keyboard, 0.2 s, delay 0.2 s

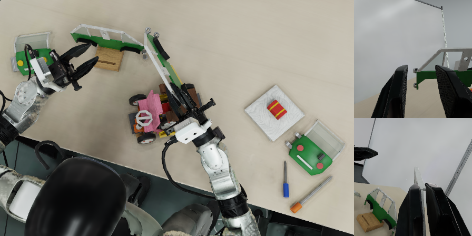R -14 664 274, -55 -33 77, 81 -42 40, 7. L -186 659 352, 83 -40 40, 48 14 -86, 30. Camera 928, 0 95 30, 100 0 0

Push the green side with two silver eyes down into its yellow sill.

R> a4 r2 s14 k2 q5 l5 x7
